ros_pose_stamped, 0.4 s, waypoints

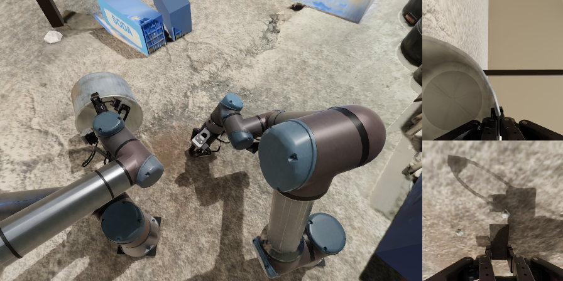R 336 129 48, -21 49 -85, -90 -44 -4, 27. L 400 464 305, 83 55 -2, 2 1 100, 4. Camera -154 32 944, 52 2 -85, 5 -100 1
right_pose: {position: {x: 0.3362, y: 0.1289, z: 0.0475}, orientation: {x: -0.819, y: 0.502, z: 0.226, w: 0.162}}
right_gripper: {position: 0.0265}
left_pose: {position: {x: 0.4002, y: 0.4644, z: 0.3053}, orientation: {x: 0.338, y: 0.628, z: 0.617, w: 0.331}}
left_gripper: {position: 0.0045}

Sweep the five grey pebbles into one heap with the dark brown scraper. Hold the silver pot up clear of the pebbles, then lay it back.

right_pose: {position: {x: 0.3477, y: 0.1004, z: 0.0439}, orientation: {x: -0.819, y: 0.502, z: 0.226, w: 0.162}}
right_gripper: {position: 0.0004}
left_pose: {position: {x: 0.4002, y: 0.4644, z: 0.3051}, orientation: {x: 0.338, y: 0.628, z: 0.617, w: 0.331}}
left_gripper: {position: 0.0003}
